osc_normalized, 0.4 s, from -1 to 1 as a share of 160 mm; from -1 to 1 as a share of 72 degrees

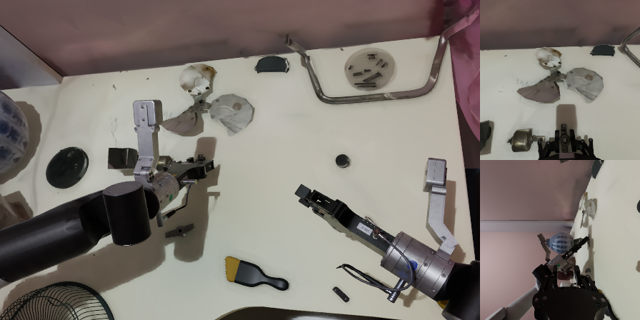R 331 -104 127, 49 87 1, 0 1 -100, 32. L 429 153 22, 64 2 -76, 3 -100 0, 20. Camera 156 -195 700, 36 32 -87, 13 -95 -29

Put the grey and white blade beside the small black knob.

[-0.007, 0.002, -0.007, 0.000, 0.002, 0.000, 0.07, 0.003, -0.005, -0.005, -0.003, -0.006, 0.004, -0.04]
